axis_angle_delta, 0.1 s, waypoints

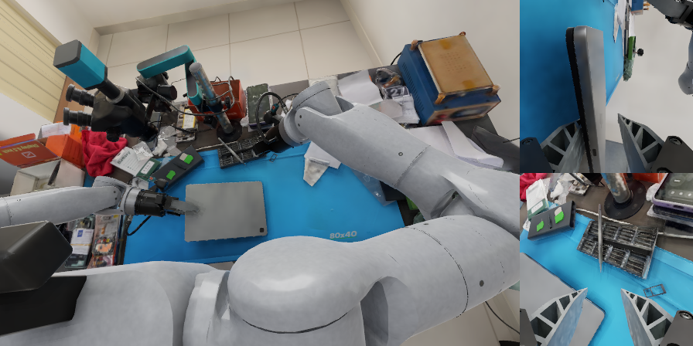R 362 -139 100, 15 59 -79, 48 -75 -46, 34. L 220 72 71, -23 -92 -32, -4 -32 95, 30. Camera 41 -209 709, 39 12 -91, -10 -98 -17

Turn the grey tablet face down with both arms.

right position: 1.3 3.4 -0.6; rotation: -0.84 -0.52 0.14 10.4; gripper: 3.0
left position: -0.2 0.2 -0.6; rotation: 0.69 -0.71 -0.16 3.1; gripper: 4.8
